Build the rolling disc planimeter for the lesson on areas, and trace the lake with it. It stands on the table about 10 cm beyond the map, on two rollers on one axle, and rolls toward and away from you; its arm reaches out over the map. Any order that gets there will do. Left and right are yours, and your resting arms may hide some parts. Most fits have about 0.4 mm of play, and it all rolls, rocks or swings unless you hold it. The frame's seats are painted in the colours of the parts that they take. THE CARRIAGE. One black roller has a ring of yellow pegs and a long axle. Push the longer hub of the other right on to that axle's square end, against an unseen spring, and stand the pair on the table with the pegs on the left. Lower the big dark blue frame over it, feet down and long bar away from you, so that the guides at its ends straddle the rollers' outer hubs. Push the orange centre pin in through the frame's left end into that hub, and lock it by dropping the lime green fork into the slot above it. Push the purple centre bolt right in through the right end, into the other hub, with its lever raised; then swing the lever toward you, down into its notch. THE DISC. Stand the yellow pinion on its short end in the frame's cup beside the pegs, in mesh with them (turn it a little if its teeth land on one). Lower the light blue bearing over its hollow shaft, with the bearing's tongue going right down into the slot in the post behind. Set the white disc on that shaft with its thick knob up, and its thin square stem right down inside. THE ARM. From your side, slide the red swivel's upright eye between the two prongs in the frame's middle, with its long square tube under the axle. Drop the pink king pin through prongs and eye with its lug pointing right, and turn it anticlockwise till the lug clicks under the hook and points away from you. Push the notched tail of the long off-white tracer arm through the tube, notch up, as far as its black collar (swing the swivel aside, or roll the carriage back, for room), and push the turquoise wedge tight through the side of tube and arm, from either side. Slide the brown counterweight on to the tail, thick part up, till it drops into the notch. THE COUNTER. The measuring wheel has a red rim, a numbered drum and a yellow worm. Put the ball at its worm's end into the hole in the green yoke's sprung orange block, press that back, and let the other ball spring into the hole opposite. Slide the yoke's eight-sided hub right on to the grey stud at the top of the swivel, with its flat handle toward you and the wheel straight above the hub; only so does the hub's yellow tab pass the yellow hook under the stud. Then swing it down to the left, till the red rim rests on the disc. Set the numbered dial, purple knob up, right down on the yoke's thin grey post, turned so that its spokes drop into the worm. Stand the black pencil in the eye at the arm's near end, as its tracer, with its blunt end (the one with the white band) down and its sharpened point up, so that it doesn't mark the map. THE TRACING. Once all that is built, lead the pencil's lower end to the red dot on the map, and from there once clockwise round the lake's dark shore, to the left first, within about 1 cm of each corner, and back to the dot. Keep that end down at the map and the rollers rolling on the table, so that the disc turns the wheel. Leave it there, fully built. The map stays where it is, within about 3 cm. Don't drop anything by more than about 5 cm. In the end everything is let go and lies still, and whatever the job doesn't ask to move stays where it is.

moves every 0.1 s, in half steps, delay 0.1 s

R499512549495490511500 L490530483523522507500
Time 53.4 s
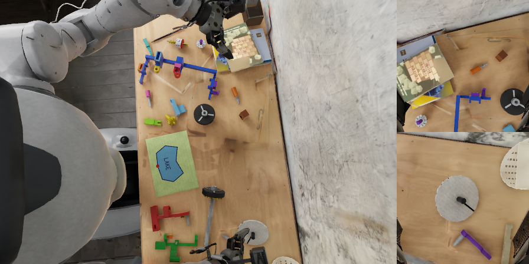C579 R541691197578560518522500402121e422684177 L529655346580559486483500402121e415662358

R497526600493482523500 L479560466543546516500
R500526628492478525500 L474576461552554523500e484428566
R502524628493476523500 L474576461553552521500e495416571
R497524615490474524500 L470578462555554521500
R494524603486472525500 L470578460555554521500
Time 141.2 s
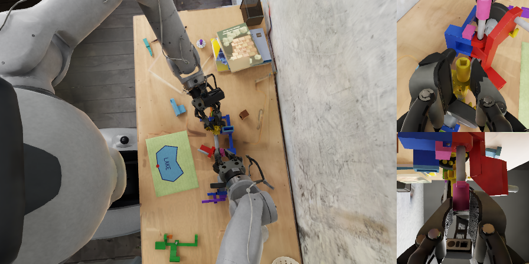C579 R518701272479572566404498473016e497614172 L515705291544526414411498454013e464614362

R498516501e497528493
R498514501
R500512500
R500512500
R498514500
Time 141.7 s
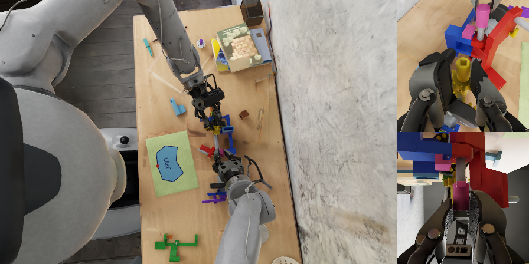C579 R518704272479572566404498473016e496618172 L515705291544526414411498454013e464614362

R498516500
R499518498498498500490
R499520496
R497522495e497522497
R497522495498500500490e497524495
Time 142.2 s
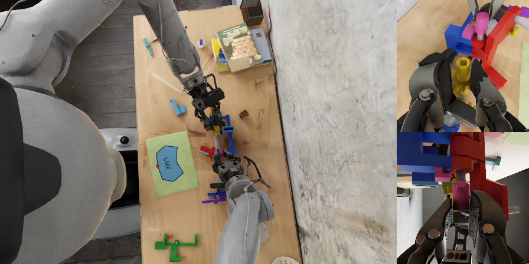C579 R518707271479572566404498472016e497620173 L515705291544526414411498454013e464614362

R497518495498490501490
R499516498498476500490
R500518498498472500490
R502518499498472500490
R502516499498484500490
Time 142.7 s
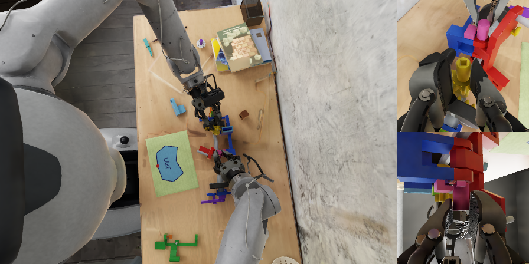C579 R517710271468572561410498456016e497624177 L515705291544526414411498454013e464614362

R502512499e503496515
R500508500500500500490e504488509
R499502504500500498490
R499504504
R497504503
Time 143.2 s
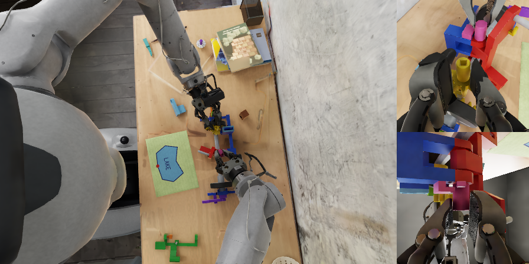C579 R518710272466572561412498453016e498624182 L515705291544526414411498454013e464614362

R497504503
R498504501
R498504501
R497504503
R497504503
R498504501
R498504501
R497504503
R497504503
R498504501
R498504501
R498504501495480497490
R498502500490460491490
R502502500485454486490
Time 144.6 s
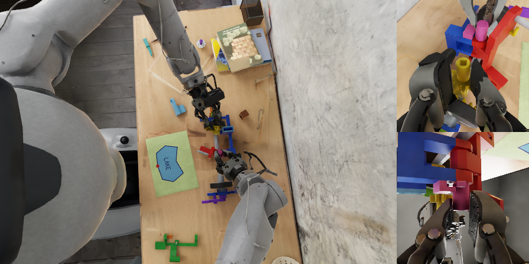C579 R517710271461573556417498444016e498623186 L515705291544526414411498454013e464614362

R504502501484454482490e495452616
R504504499481452477490
R504504499481452475490
R504502501485454478490
R502502500487454478490e479478571
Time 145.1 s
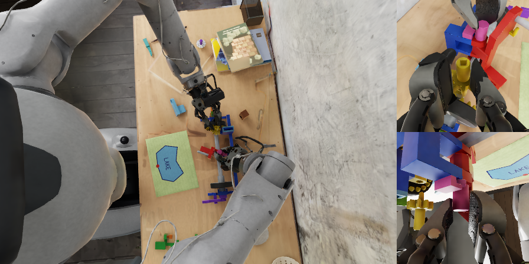C579 R518710271456586528446500416016e496616207 L515705291544526414411498454013e464614362

R502502500489454477490e479474561
R500502498491452475490
R498502500495452476490
R496502499495452478490
R494502499496454483490
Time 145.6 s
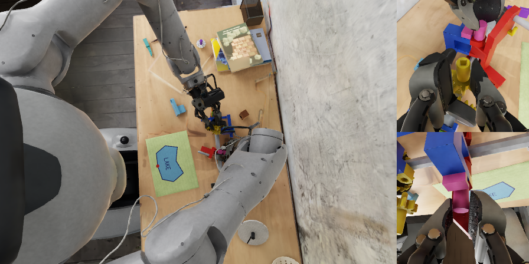C579 R519710271468595507484502401016e492610219 L515705291544526414411498454013e464614362

R494504499497458485490
R495504497499460487490
R495504497499460487490e500486498
R493504496499486498490e507508489
R492504498498514510490
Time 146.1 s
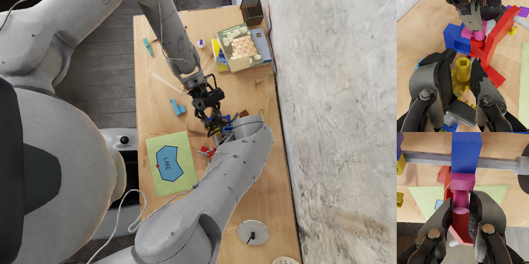C579 R519710271481598497518501402016e490606223 L515705291544526414411498454013e464614362

R494504499498514510490
R498504500
R499504498
R499504498
R499504498
R497504497
R497504497
R499504498
R499504498
R499504498
R499504498
R499504498
R499504498
R499504498 L502506499496492499490
R499504498 L504512499494486501490
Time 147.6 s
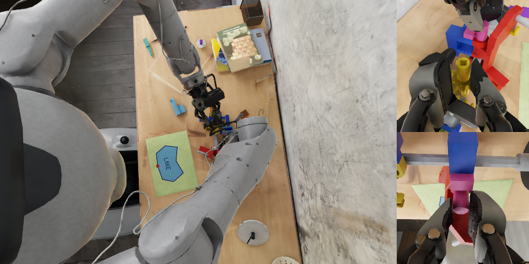C579 R519710271476597498512501401016e491608222 L515705291544526414411498454013e464614362

R499504498 L500516500496490501490
R499504498 L500512500
R499504498 L502510500
R499504498 L502508499
R499504498 L502508499
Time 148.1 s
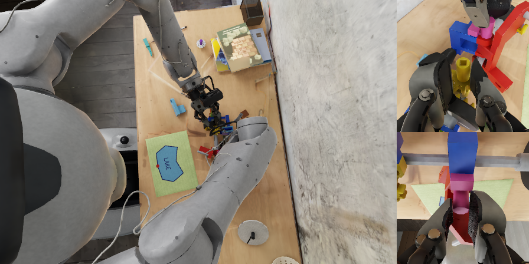C579 R519710271476597498512501401016e491608222 L516708291549523416414497449013e464618362

R499504498 L502506500
R499504498 L500506500
R499504498 L500506500
R499504498 L500506498
R499504498 L502506499
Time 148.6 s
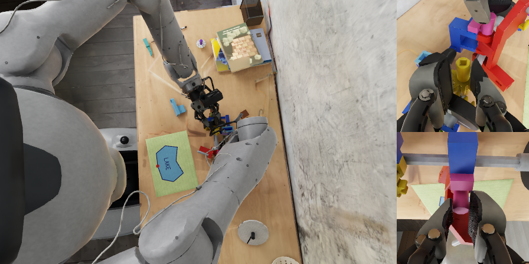C579 R519710271476597498512501401016e491608222 L516709291549523416414497449013e465619361

R499504498 L500506498
R499504498 L500506500
R499504498 L500504498
R499504498
R499504498
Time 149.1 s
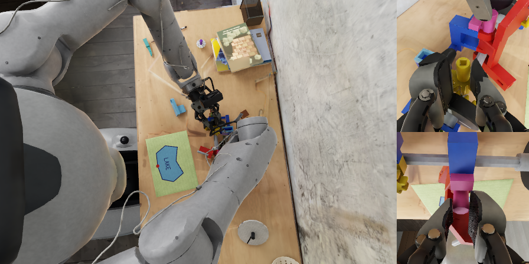C579 R519710271476597498512501401016e491608222 L516711291549523416414497449013e465620361

R499504498
R499504498
R499504498
R499504498
R499504498
R498504500
R498502500
R499504498
R499504498
R498502500
R499504498 L500500500500500500514
R499504498 L500500500500500500509
R499504498 L498490501500500500506
R499504498 L497478503
R499504498500498500515e507510489 L491462520502502500500
